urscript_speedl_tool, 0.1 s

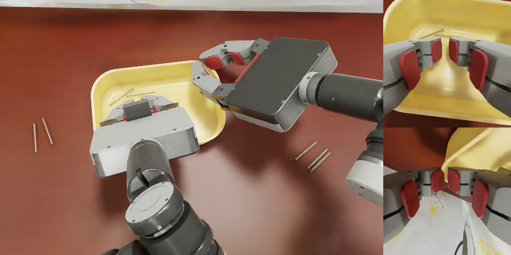R 41 712 323, -54 71 44, -63 0 -78, 9. L -78 743 250, -14 84 53, 97 0 24, 20. Camera 769, 3 96 27, 100 -3 0

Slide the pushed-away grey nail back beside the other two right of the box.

speedl(in_tool([0.000, 0.000, 0.000, 0.00, 0.00, 0.00]), a=5) # right
rq_move(233) # right
speedl(in_tool([0.014, -0.017, 0.000, -0.01, -0.08, -0.08]), a=5) # left
rq_move(207) # left
